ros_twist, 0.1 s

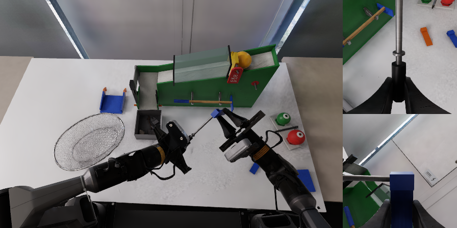R 286 -124 332, 72 68 9, 39 -52 76, 23. L 223 -14 248, 52 -56 -65, -78 -62 -9, 14. Camera 3 0 875, 46 5 -89, 6 -100 -2

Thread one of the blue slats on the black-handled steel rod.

right_twist: {linear: {x: 0.003, y: -0.008, z: 0.003}, angular: {x: 0.00, y: -0.01, z: -0.02}}
right_gripper: {position: 0.012}
left_twist: {linear: {x: 0.000, y: 0.000, z: 0.000}, angular: {x: 0.00, y: 0.00, z: 0.00}}
left_gripper: {position: 0.000}
